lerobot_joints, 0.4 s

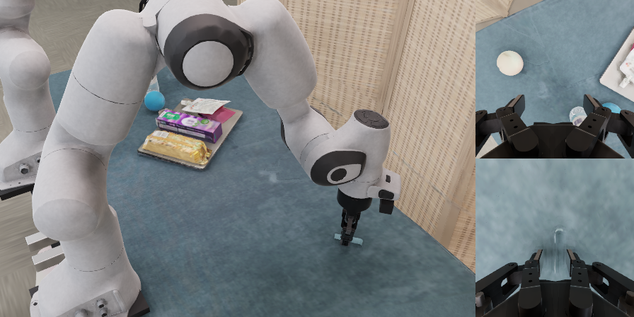R joints -21 28 6 -126 -6 153 -10, 534 -394 27, 0 0 -100, -72 -69 0, 32. L joints 9 12 12 -119 -4 131 2, 539 456 191, 0 -1 -100, -40 -92 1, 80. Camera -71 -918 890, 39 66 -64, 86 -51 0
{"right_j1.pos": -21.3, "right_j2.pos": 27.7, "right_j3.pos": 5.8, "right_j4.pos": -125.7, "right_j5.pos": -5.6, "right_j6.pos": 153.0, "right_j7.pos": -9.8, "right_grip.pos": 38, "left_j1.pos": 8.9, "left_j2.pos": 12.3, "left_j3.pos": 12.2, "left_j4.pos": -119.0, "left_j5.pos": -3.6, "left_j6.pos": 130.8, "left_j7.pos": 2.2, "left_grip.pos": 94}

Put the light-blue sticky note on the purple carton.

{"right_j1.pos": -21.4, "right_j2.pos": 27.8, "right_j3.pos": 5.8, "right_j4.pos": -125.6, "right_j5.pos": -5.6, "right_j6.pos": 152.9, "right_j7.pos": -9.9, "right_grip.pos": 0, "left_j1.pos": 8.9, "left_j2.pos": 12.3, "left_j3.pos": 12.2, "left_j4.pos": -119.0, "left_j5.pos": -3.6, "left_j6.pos": 130.8, "left_j7.pos": 2.2, "left_grip.pos": 94}
